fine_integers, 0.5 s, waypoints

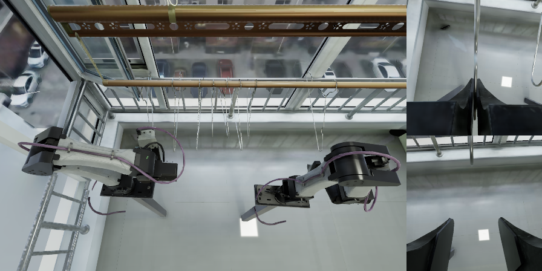R 138 -481 -2, 91 -2 -42, 0 -100 4, 60. L 125 209 83, 80 15 -58, 18 -98 0, 2. Camera -184 -8 857, 46 3 -89, 6 -100 0
13750,-48111,-188,26173,414,16726,6013,12489,20869,8283,-27090,-2477,-13987,245

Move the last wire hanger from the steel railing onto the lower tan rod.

13751,-48106,-183,26169,402,16736,6092,16417,21653,9397,-27753,-2227,-13158,0
